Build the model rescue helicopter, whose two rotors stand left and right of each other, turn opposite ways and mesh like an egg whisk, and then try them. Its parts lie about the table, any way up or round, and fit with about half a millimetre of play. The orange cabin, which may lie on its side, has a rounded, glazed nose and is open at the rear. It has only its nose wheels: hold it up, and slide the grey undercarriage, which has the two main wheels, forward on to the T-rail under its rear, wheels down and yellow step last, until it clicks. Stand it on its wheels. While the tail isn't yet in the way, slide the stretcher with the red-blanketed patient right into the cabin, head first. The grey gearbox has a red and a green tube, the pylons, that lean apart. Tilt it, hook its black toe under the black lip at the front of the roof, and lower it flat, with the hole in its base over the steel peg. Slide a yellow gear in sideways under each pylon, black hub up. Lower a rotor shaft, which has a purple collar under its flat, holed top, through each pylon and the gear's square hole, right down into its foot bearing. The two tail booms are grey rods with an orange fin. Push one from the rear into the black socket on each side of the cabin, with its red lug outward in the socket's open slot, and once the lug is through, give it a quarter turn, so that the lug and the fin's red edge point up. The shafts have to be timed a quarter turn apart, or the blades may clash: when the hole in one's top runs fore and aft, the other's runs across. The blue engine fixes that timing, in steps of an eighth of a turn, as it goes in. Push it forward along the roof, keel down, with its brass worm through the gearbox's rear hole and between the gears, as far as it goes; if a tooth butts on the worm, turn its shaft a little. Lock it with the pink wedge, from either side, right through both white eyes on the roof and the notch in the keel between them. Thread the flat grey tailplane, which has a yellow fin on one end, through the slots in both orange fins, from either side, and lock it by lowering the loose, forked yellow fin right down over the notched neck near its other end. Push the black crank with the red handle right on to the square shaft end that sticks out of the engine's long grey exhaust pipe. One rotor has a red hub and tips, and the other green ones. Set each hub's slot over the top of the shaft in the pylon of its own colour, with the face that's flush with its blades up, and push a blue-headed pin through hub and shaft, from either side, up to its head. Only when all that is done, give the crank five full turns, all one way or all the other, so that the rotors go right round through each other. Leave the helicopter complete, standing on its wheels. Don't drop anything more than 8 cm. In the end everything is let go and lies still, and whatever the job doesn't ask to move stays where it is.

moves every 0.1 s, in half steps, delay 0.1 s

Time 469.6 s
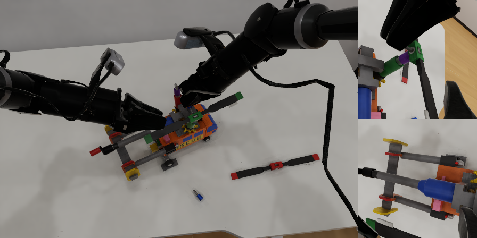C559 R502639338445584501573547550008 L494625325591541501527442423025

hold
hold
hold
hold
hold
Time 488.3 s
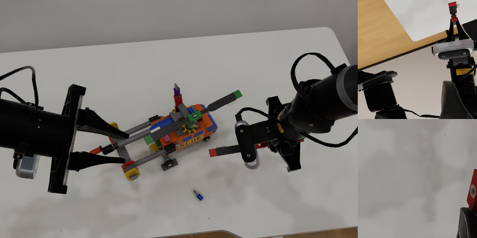C559 R548656323495597526487474596007 L478611299581558505513474596030

R420460500514502538494
R410452497514500542494
R396444493513500550494
R392438491511500553494
R393434485508498555494
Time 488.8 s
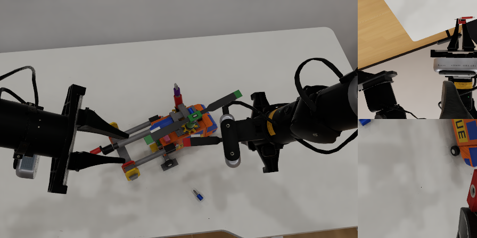C559 R529646322467588535498463593007 L478611299581558505513474596030

R396434477507494553494
R398432471505492553494
R401430468502494555494
R405428464498496554494
R409426462498494556494
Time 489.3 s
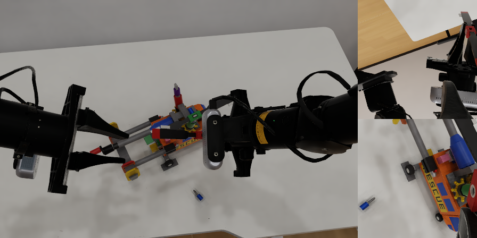C559 R511635316442574535506461592007 L478611299581558505513474596030

R414426459494492556494
R416426455494492556494
R428434456493492550494
R440444462491492543494
R453454469492494535494
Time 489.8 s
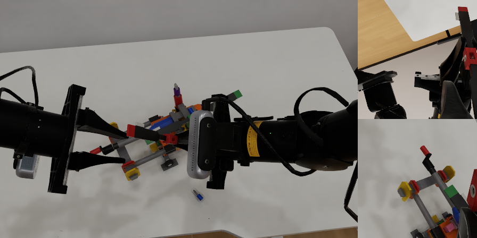C559 R496622307419552529512468594007 L478611299581558505513474596030

R462466476493494527494
R470484479494494523494
R474496481492496519494
R476502483492496517494
R477502486494496517494
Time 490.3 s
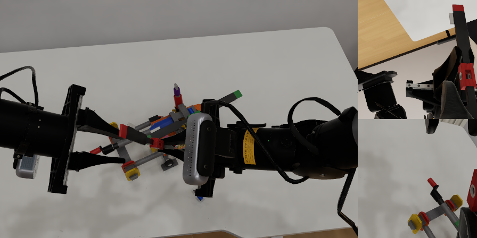C559 R491621303414544525513472595007 L478611299581558505513474596030

R479502486494496517494
R479500486496496516494
R479500486496494516494
R485498490499496512494
R488494495499498510494
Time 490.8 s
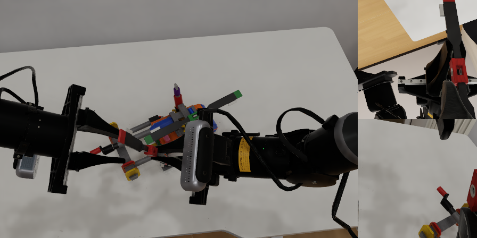C559 R489622301410539522513477596007 L478611299581558505513474596030

R490494495499498506494
R492494497499498506494
R492494497499498506494
R492494497499498506494
R494494497
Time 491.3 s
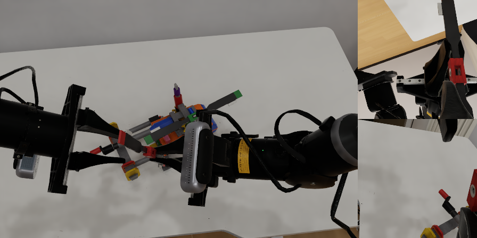C559 R488622301410537521513477596007 L478611299581558505513474596030

R494496499
R496498500
hold
R498496500
R498496500
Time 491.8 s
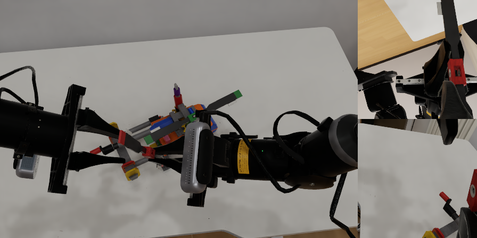C559 R488621301409536521513477596007 L478611299581558505513474596030

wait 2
L514512503
L525520507498500498500
L527522507
L527524507
L525522507
L524522504
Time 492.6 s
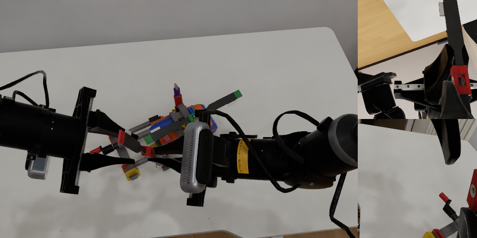C559 R488621301409536521513477596007 L483614300582558505513474596030

L522520504
L516516504
L516514504
L516516504
L518516504
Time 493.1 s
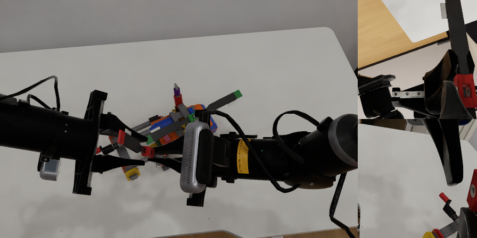C559 R488621301409536521513477596007 L485616300582558505513474596030

L514514503
L510510503
L506508503
L504506500
L504506500
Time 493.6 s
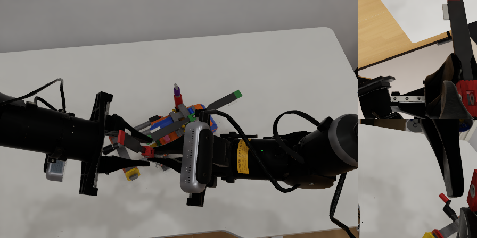C559 R488621301409536521513477596007 L487617300582558505512474596030

L504506500
L502504500
hold
hold
hold
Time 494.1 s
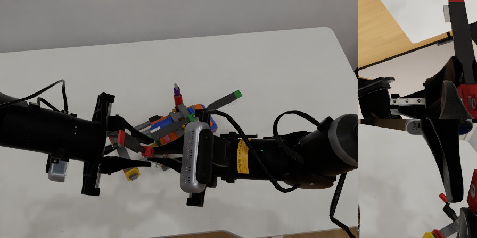C559 R488621301409536521513477596007 L487617300582558505512474596030

L500500500498500500477
L500500500498500500477
L500500500500500498489
L500500500500500498494
L500500500500500500494
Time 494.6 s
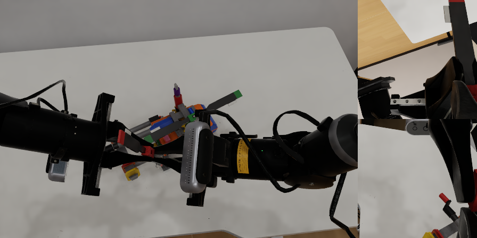C559 R488621301409536521513477596007 L487618300582557505512474596014

L500500500500500500494
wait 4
R500500500500500500514
R500500500500500500511
R500500500500500500507
hold
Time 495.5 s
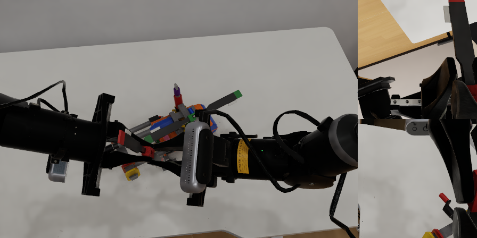C559 R488621301409536521513477596017 L487618300582558505512475596014

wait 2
R512496499
R523492496
R531492495
R526498497
R523498496
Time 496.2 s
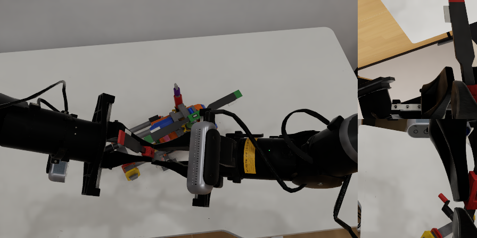C559 R491619300409536520512476596017 L487618300582558505512475596014

R521498496
R523498496
R523498496
R523496496
R521496496
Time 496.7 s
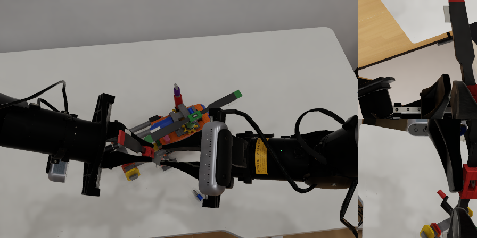C559 R494618299409536520512476596017 L487618300582558505512475596014

R514500497
R510502499
R508504499
R506504501
R506504501
R506504501
R504504498
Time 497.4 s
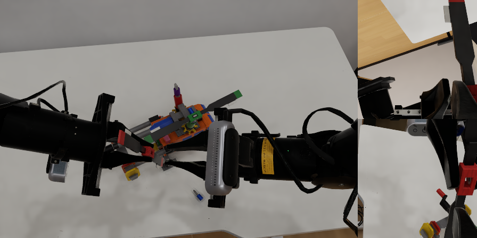C559 R495618299409536521513476596017 L487618300582558505512475596014

R502502498
hold
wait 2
R501520508493506491500 L504476500502506500490
R502540516488512485500 L506452499506514503490
R507564527481518474500 L510448499509526511490
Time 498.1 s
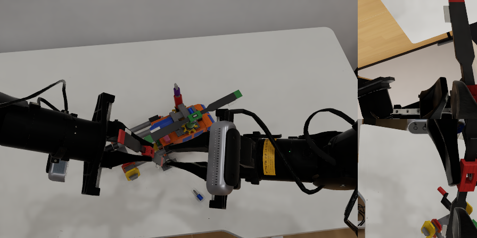C559 R496620299410538521514479597017 L487616301581558504513474596014

R510580535477524469500 L514454497512536517490
R515586534473526465500 L510474501513540526490
R517586532473528465500 L506488505515540530490
R521584526473528465500 L501502512513538533490
R524584523473528467500 L496512518512536535490
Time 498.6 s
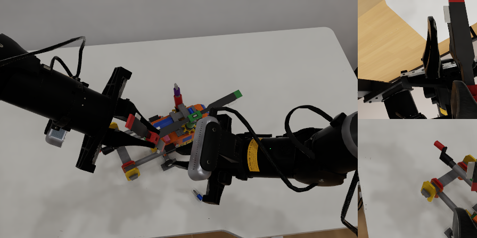C559 R500637306427562527528491596017 L489609305569572491543469585014

R529582515471528467505 L493518525514532538490
R529578511471528467505 L491520531516530538490
R532576505471528467500 L490522541518528540490
R534574502473530467500 L487522547520526540490
R537570496473530467500 L486520555522524540490
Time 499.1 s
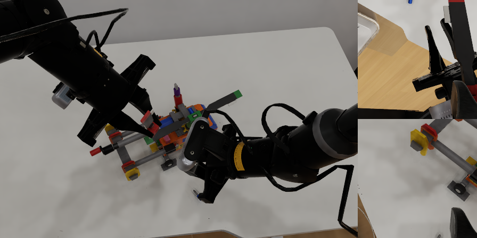C559 R506650307445579526544500590022 L488612312549587488565474572014

R539568492473530467500 L488520559522522540490
R540564486471528467500 L489518567524518541490
R540560482471528465500 L491518571526516541490
R541556476471530465500 L492516576530514541490
R541554472473528465500 L496514578532514542490
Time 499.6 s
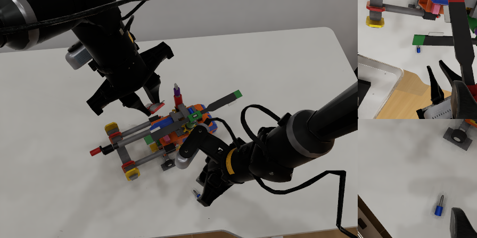C559 R515663304471594518563504578022 L487616328520598500580483557014

R542550466473528465500 L499510582534512540490
R544546462473528465500 L501508585534510540490
R543540458473528465500 L507506587536508538490
R543538454471530465500 L511506588538508536490
R530524465480520476500 L517508584539508534490
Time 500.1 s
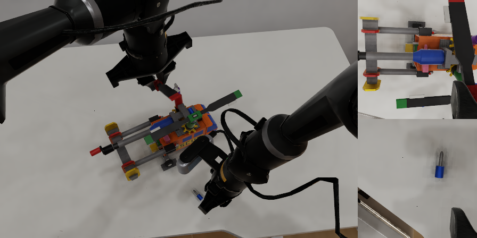C559 R523671298494600506577501564022 L489618344496598522588493548014

R518514478488512485500 L523512585541508532490
R509506487493504491500 L527524571537506528490
R503504492496502496500 L526532557532506521490
R503504492 L525530547527506515490
R503504492 L526522541523506510490
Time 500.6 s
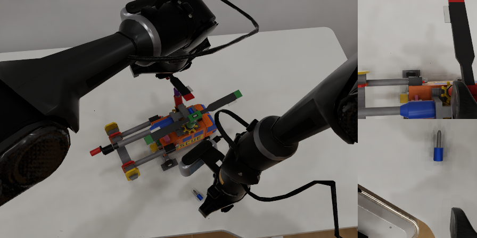C559 R524672296497600504579500561022 L493626354480590539590502543014

R505504494 L521516528517504506490
R502502496 L516512518512504503490
L513510511508504499490
L511508511508504499490
L511508509508504499490
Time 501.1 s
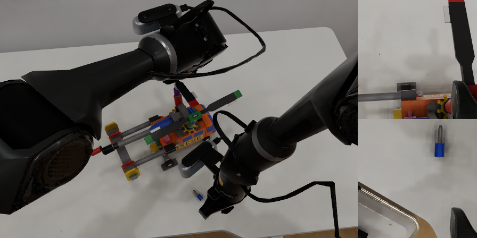C559 R524672296498600503579500561022 L495630356479588542590501543014

L509512507506502501490
L510514505506502501490
L510510505506504501490
L509502507506504501490
L509498507506504501490
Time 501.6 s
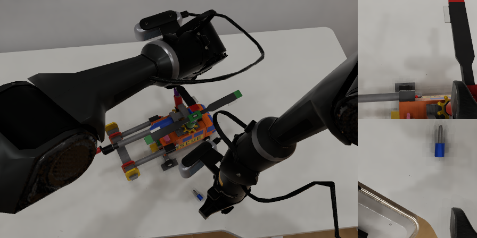C559 R524672296499600503579500561022 L495633355478588543590502543014

L507496507504504500490
L507494507504504500490
L507492507506504501490
L507492507
L505494507
L504498504
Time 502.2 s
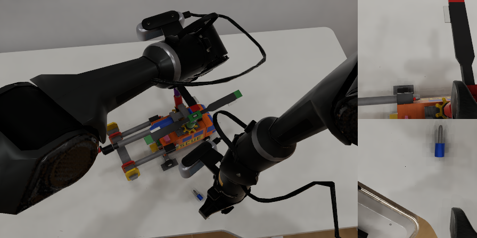C559 R524672296499600503579500561022 L496632356478587545591501541014

L500498502
hold
L502504500
L502508500
L500508500
L500506498
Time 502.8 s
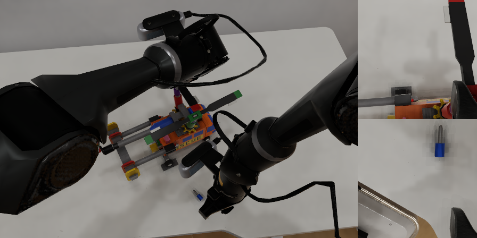C559 R524672296499600503579500561022 L496633357479587545591500542014

L498504498
L498504498
L498504496
L498504496
L498504498
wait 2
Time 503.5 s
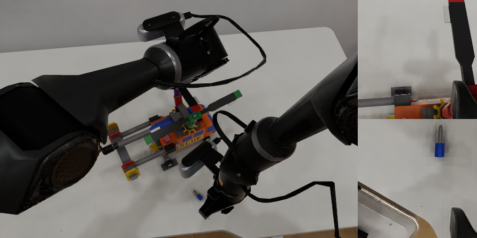C559 R524672296499600503579500561022 L496633356479587545591501542014

hold
L500504498
L500506498
L500510496
L502514496
L502510498
L502506500
hold
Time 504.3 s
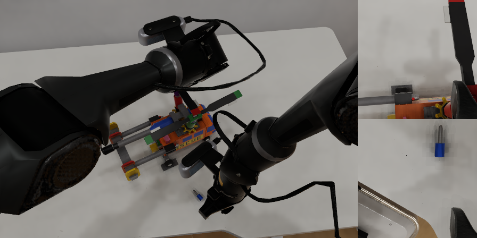C559 R524672296499600503579500561022 L496635356479587545591501542014

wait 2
L500504500
L502508498500502498490
L502514498
L502516498
L500508500
L498504500
